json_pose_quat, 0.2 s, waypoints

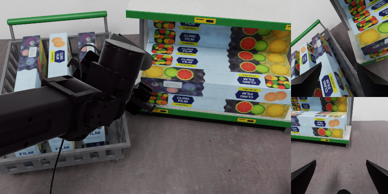R 240 -314 111, 97 -4 -26, -4 -100 -1, 92. L 463 38 173, 87 -5 -49, -32 -82 -48, 63. Camera -48 18 617, 71 -6 -70, -8 -100 0
{"right": {"position": [0.240, -0.314, 0.111], "rotation": [0.008, 0.793, -0.019, 0.608], "gripper": 0.092}, "left": {"position": [0.463, 0.038, 0.173], "rotation": [0.132, -0.817, 0.274, -0.490], "gripper": 0.063}}

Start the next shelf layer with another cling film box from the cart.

{"left": {"position": [0.468, 0.054, 0.168], "rotation": [0.103, -0.866, 0.205, -0.444], "gripper": 0.064}}
